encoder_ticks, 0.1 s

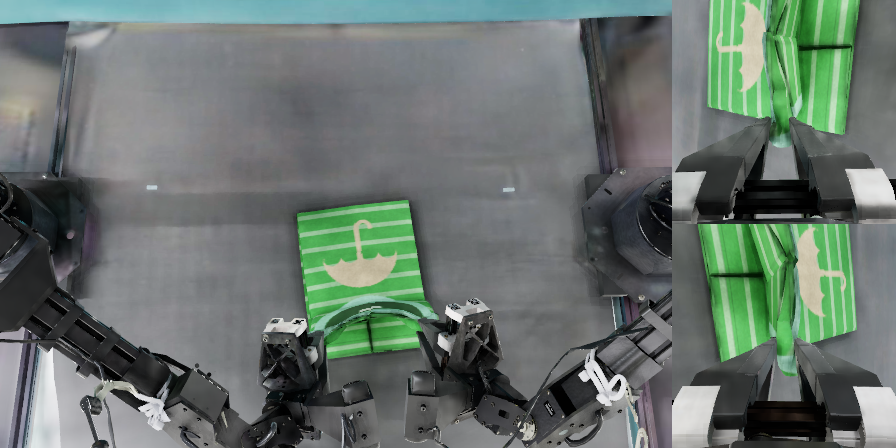R joints 45 16 24 -52 68 67, -145 -120 88, 57 46 -68, 78 -4 63, 11. L joints -37 30 -2 48 63 -58, -161 21 87, 63 -34 -70, -77 -17 -61, 12. Camera -239 -3 902, 28 0 -96, -1 -100 0
2564,2228,2324,1462,2821,2806,11,1623,2388,2029,2589,2762,1388,12

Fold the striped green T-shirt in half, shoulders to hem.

2563,2225,2322,1468,2818,2807,36,1623,2388,2028,2589,2762,1388,36
